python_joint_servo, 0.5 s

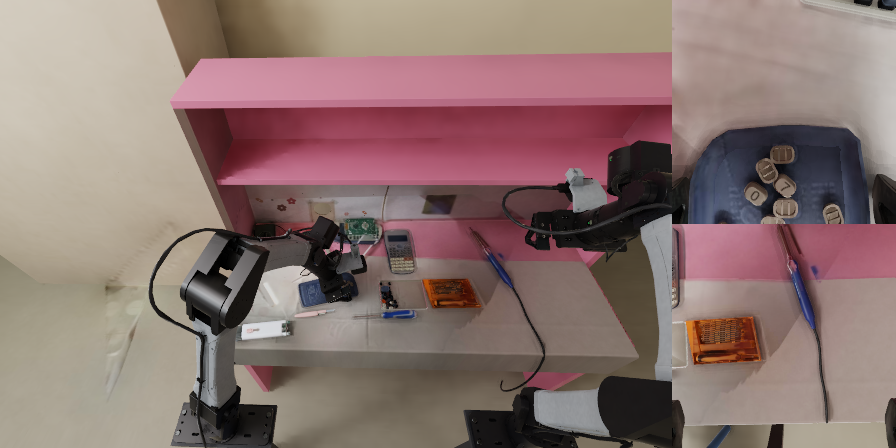R joints -13 78 97 -83 -7 -10, 279 -355 306, 46 1 -89, -2 -100 -2, 98. L joints -27 115 70 -26 22 45, 345 59 15, 10 -47 -88, -97 -24 2, 90. Camera -118 50 801, 66 4 -75, 3 -100 -2
right.servo_j([-0.229, 1.355, 1.699, -1.451, -0.114, -0.181])
right.gripper.move(0.098)
left.servo_j([-0.478, 2.003, 1.220, -0.453, 0.378, 0.778])
left.gripper.move(0.090)

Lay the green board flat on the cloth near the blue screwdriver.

left.servo_j([-0.478, 1.997, 1.217, -0.452, 0.380, 0.777])
left.gripper.move(0.097)
